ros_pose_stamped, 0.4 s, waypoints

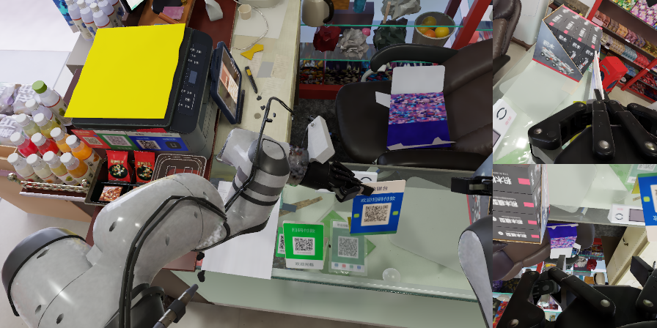R 349 -362 385, 49 -2 -87, 2 100 -2, 89. L 380 -160 284, -11 -90 -42, -90 -9 43, 3. Camera 4 8 1104, 47 12 -87, 6 -99 -11
right_pose: {position: {x: 0.3492, y: -0.3615, z: 0.3851}, orientation: {x: 0.006, y: 0.967, z: -0.009, w: 0.254}}
right_gripper: {position: 0.0888}
left_pose: {position: {x: 0.3800, y: -0.1604, z: 0.2843}, orientation: {x: 0.694, y: -0.478, z: 0.248, w: 0.478}}
left_gripper: {position: 0.0028}

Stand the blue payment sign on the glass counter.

left_pose: {position: {x: 0.3157, y: -0.3176, z: 0.1822}, orientation: {x: 0.647, y: -0.544, z: 0.214, w: 0.489}}
left_gripper: {position: 0.0002}
